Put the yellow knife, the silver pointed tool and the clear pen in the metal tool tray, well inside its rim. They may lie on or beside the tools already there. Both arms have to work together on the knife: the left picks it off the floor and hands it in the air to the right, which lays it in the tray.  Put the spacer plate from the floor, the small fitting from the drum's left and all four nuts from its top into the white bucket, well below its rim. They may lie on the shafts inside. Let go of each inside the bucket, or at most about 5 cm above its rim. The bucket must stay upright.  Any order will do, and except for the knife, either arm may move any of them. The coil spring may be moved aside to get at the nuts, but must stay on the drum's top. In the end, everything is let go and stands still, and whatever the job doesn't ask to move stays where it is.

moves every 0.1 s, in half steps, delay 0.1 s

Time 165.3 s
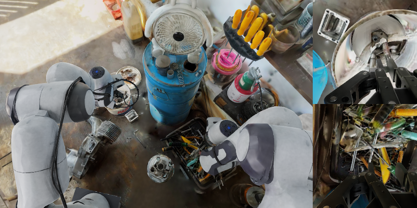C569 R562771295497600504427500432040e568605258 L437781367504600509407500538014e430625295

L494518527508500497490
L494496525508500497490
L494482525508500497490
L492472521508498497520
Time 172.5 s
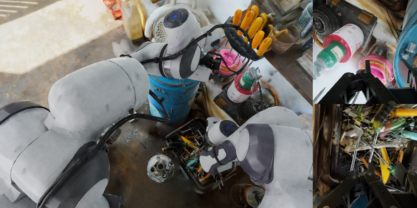C569 R562771295497600504427500432040e568605258 L552678352546588509418538542049e456584256

L496498501
L497498499
L497498497
L497498497
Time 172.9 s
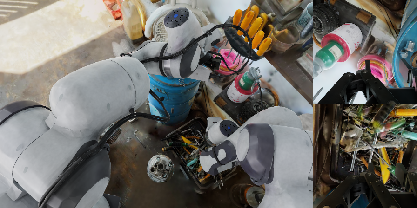C569 R562771295497600504427500432040e568605258 L552678353545589510418537542049e456584256

L497498497
L497498497
L497498497
L497498497
L497498497
L504506507
L512512517
L516516522
L522520529
L521524525
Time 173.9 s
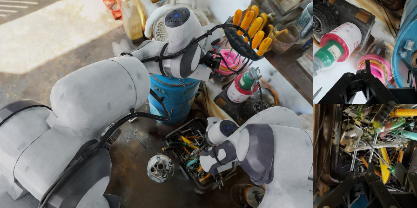C569 R562771295497600504427500432040e568605258 L552679354545589510417537543049e456584257

L520528521
L516528516
L513528513
L510522511
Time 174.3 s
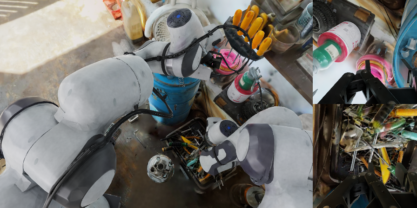C569 R562771295497600504427500432040e568605258 L553682355545589509417537542049e458586259

L509518510
L506512506501504497500
L503508501501506497500
L498506494501522497500
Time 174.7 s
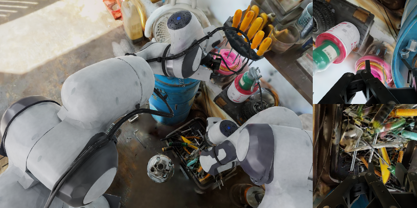C569 R562771295497600504427500432040e568605258 L554683355544589509417537542049e458587260

L495506485499536498500
L489506478497548499500
L486504475494554496500
L486498477496554493500
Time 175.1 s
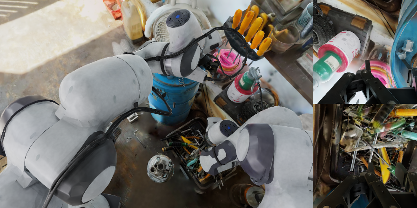C569 R562771295497600504427500432040e568605258 L552684353543590504424534556049e457587261

L489498478495554491500
L494498483493540492500
L499498485492526490500
L503498489492514490500
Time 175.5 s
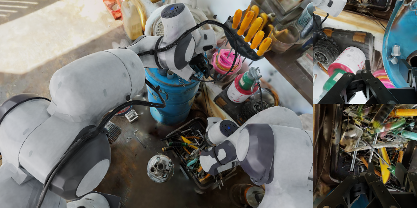C569 R562771295497600504427500432040e568605258 L547684351542591494438533572049e455587262

L503498489494508489500
L500498487494506489500
L497498484493506492500
L492498482493506492500
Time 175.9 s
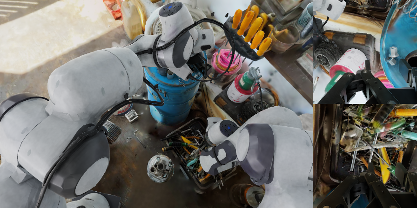C569 R562771295497600504427500432040e568605258 L546684351542590493441533573049e454587262

L487498479493504492500
L482498478493504492500
L475498477494504494500
L477500476496504493500
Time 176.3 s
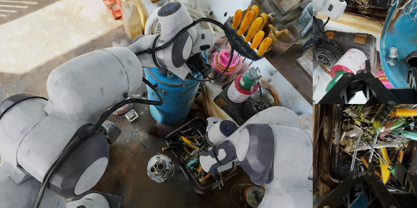C569 R562771295497600504427500432040e568605258 L546684350543590492441534573049e454587262

L480500477496504493500
L487490481496504493500
L492478484496504493500
L495460485496504493500
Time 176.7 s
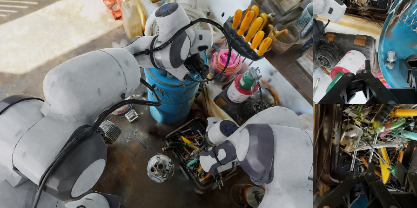C569 R562771295497600504427500432040e568605258 L544684350543590492441534573049e453586261

L497444484496504493500
L499450484496504493500
L501462485494504494500
L501478485494502494500
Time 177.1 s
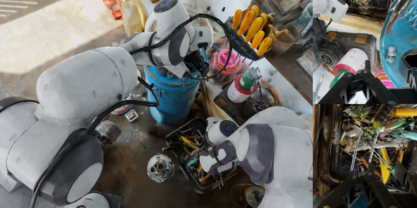C569 R562771295497600504427500432040e568605258 L543679350543590492442534574049e452585260

L502488487494502494500
L503492489494502494500
L503492489494502494500
L503490491494502494500
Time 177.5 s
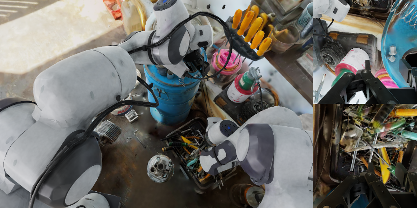C569 R562771295497600504427500432040e568605258 L543678349543590492442535574049e452584259

L502492493496502495500
L503492497
L501494497
L502496499
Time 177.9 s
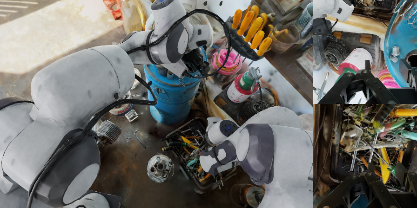C569 R562771295497600504427500432040e568605258 L543678348545589489443538573049e451584259

hold
hold
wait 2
L497500491503508503500
L496498480507516508500
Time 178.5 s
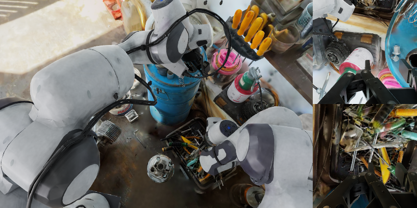C569 R562771295497600504427500432040e568605258 L544677348545588489444538574049e451584259

L487486462513528513500
L479474448519538519500
L472468454522540522500
L470468466523538524500
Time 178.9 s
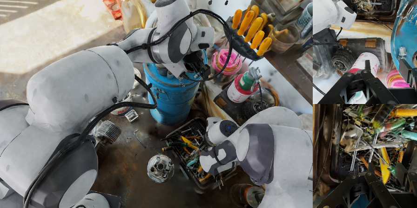C569 R562771295497600504427500432040e568605258 L544674343541590487454533582049e451583257

L469476483520534523500
L472486499518532522500
L477496512518532522484
L482500523516532522484
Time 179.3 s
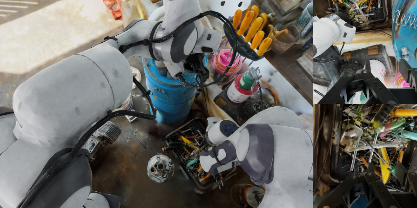C569 R562771295497600504427500432040e568605258 L540669339530595488469521593049e450580253

L490502528516532522485
L497506535516532522500
L503514541516534524500
L506522544517536526500
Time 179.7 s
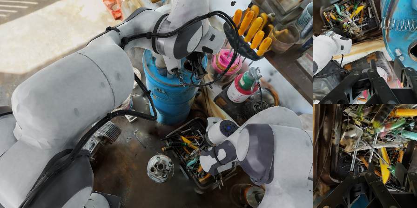C569 R562771295497600504427500432040e568605258 L537667340520597490482514597033e451581253

L511530547518540528500
L514534548520544527500
L516540549521548531500
L516542549522552535500
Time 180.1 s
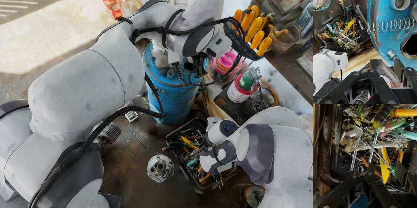C569 R562771295497600504427500432040e568605258 L537669344507600495501505600033e454584257

L517546545525556536500
L520548542525558538500
L518544536524554534500
L517538532521552533500
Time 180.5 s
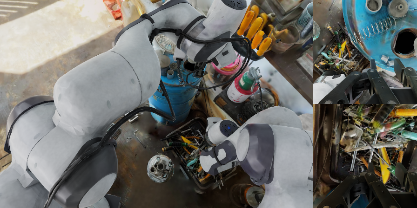C569 R562771295497600504427500432040e568605258 L538674347491599506530497595033e459587260

L514528529520544527500
L511520526518536523500
L507520527516524516500
L504522526512516511500
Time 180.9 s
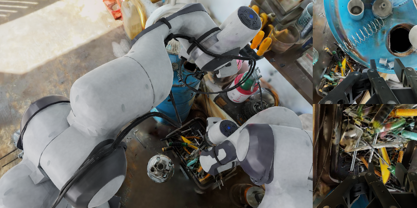C569 R562771295497600504427500432040e568605258 L539678349481597515549496587033e463589260

L504522524511510507500
L505520522510508505500
L508516518510506505500
L510514518509506503500
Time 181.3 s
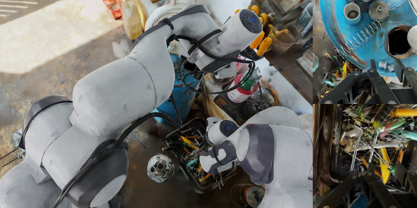C569 R562771295497600504427500432040e568605258 L538679350479596517552497585033e463590260

L512514517509506503500
L512514517509506503500
L511514513507504502500
L509512508
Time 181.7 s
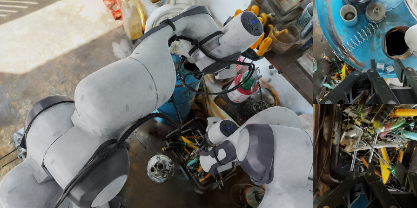C569 R562771295497600504427500432040e568605258 L539680351478596520554495584033e464590261

L504506505
L501500504
L501496502
L501494502
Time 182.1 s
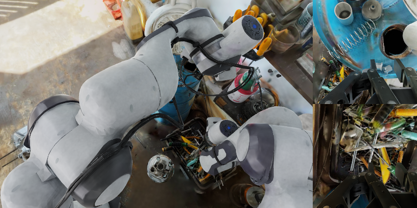C569 R562771295497600504427500432040e568605258 L540681352478595521555494583033e465591261

L500494500
L500494500
L500496500
hold
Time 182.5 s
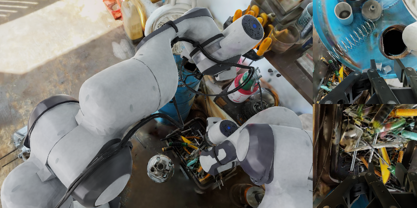C569 R562771295497600504427500432040e568605258 L540681352478595521555494583033e465591261

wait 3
L495508497
L491516499
L491518499
L490524501
L491526503
L493526504
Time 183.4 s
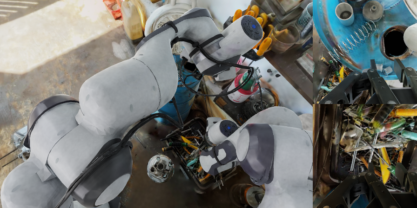C569 R562771295497600504427500432040e568605258 L539682352478595521554494584033e465591261

L495526504
L496526506
L496524506
L495522504
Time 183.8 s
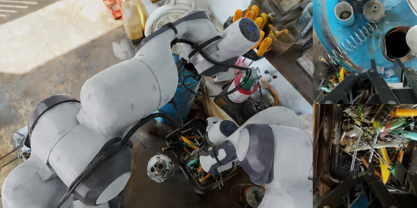C569 R562771295497600504427500432040e568605258 L538684352478595521554494584033e465591261

L497518503
L497514503
L497512499
L496512495
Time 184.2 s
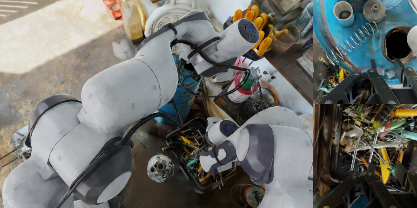C569 R562771295497600504427500432040e568605258 L538685352478595521554494584033e465591262

L496512495
L496512495
L497510497
L497508497
L497506497500502500466
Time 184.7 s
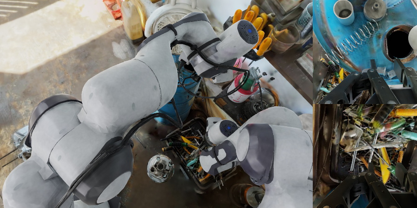C569 R562771295497600504427500432040e568605258 L538686352478595521554494584033e465591262

L495502497500500500466
L497500497500500500467
L496500495500500500484
L496500495500500500486
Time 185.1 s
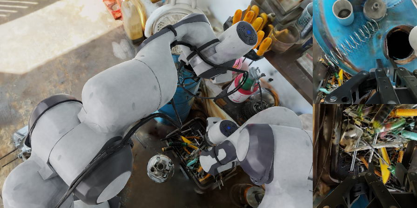C569 R562771295497600504427500432040e568605258 L538686352478595521555494584014e465591262

L496500495500500500486
L497500497500500500486
hold
hold
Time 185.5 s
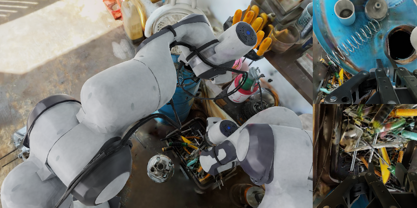C569 R562771295497600504427500432040e568605258 L538686352478595521555494583014e464591261

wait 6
L499480498
L499462496
L493432492499498498490
L487408487497494497490
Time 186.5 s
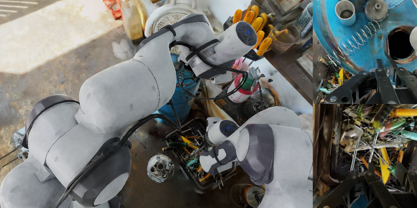C569 R562771295497600504427500432040e568605258 L538685352479595522555493583014e464590261

L453394480487488487490
L424390474476482478490
L378404475467480471490
L343420476462482466490
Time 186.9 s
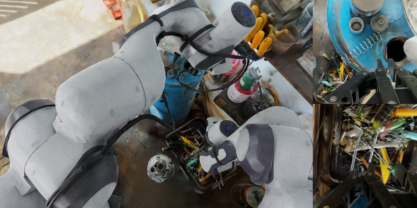C569 R562771295497600504427500432040e568605258 L532671351483597517548493587014e458585256

L320450477462482466490
L315474477462484466490
L324510482465482471490
L338536486468482475490
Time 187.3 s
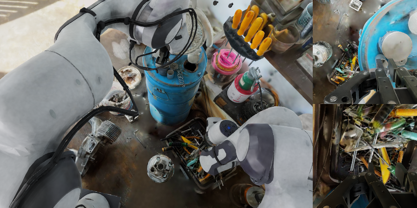C569 R562771295497600504427500432040e568605258 L503664351497600499537502593014e445578249

L358570496475482481490
L375592503480482485490
L397614515488482489490
L416632528493482492490
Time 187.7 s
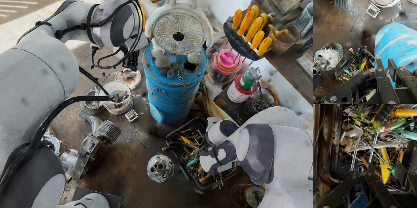C569 R562771295497600504427500432040e568605258 L475675351503599487526512596014e439577249

L433648539498480494490
L442660547501480497490
L447668551504480501490
L448670553506478504490
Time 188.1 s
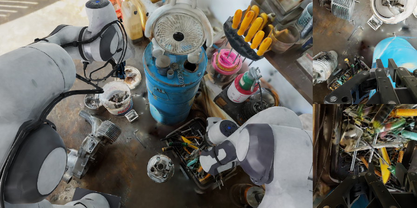C569 R562771295497600504427500432040e568605258 L461697355504599487515512598014e437580256

L446672554508478506490
L445672556511480507490
L443674557511480507490
L441676557511480507490
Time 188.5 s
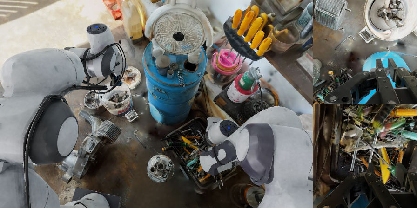C569 R562771295497600504427500432040e568605258 L452724360503600493503507600014e436589269

L441678557510480505490
L438678560509482503490
L440672562508484499490
L442668561506484498490
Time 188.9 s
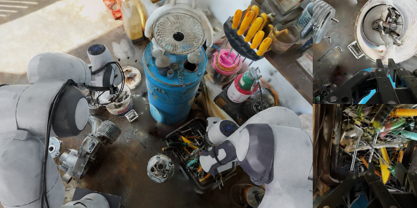C569 R562771295497600504427500432040e568605258 L442753364502600498492502600014e435604284

L458652552503488497490
L475640546503490497490
L494620540503494497490
L503602535
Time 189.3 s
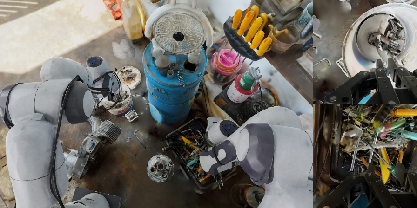C569 R562771295497600504427500432040e568605258 L435774367502600499487501599014e432619293

L506578532
L504560530
L501538527
L500522525
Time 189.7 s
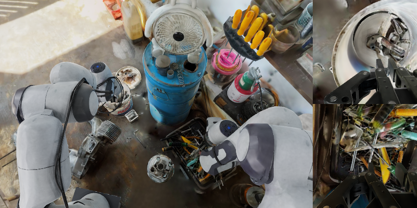C569 R562771295497600504427500432040e568605258 L436783368503600500486501599014e431628296

L499514523502500499520
L499510521502500499520
L500510519500500500520
L498510513500500500511
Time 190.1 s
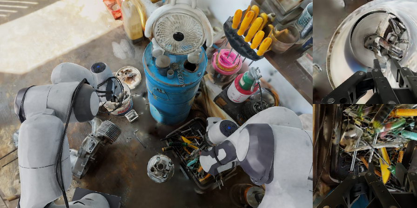C569 R562771295497600504427500432040e568605258 L436784369503600501486500599028e431630297

L498512507
L499508503
L499504498
hold
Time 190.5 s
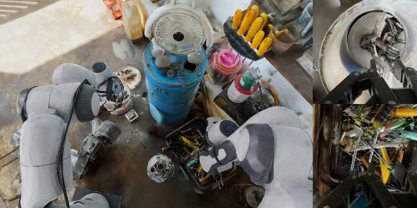C569 R562771295497600504427500432040e568605258 L436786371503600501486499599033e431632297

L499496496
L499494498
L499494498
L499494498
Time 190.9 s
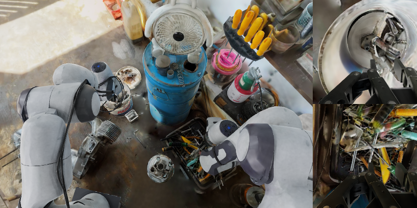C569 R562771295497600504427500432040e568605258 L436786371503600501486500599033e431632297

L499496496
L499496496
L501496497
L501496497
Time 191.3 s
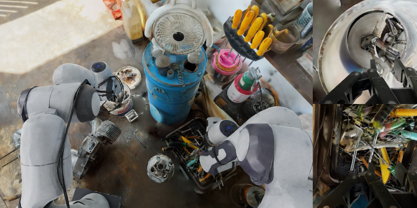C569 R562771295497600504427500432040e568605258 L436786371503600501486500599033e431632297

L501496497
L501496497
L499496498
L499496498
L499496496
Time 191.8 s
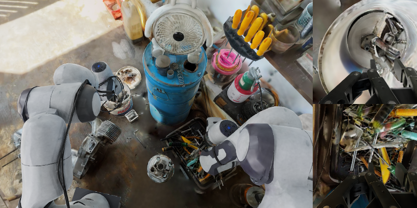C569 R562771295497600504427500432040e568605258 L436786371503600500487500599033e432632297

L499496496
L501498496
L501498496
L501500496
hold
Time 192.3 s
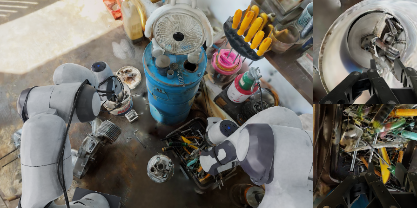C569 R562771295497600504427500432040e568605258 L436785371503600500487500599033e432632297

hold
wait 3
L501482502
L501464502
L503426501
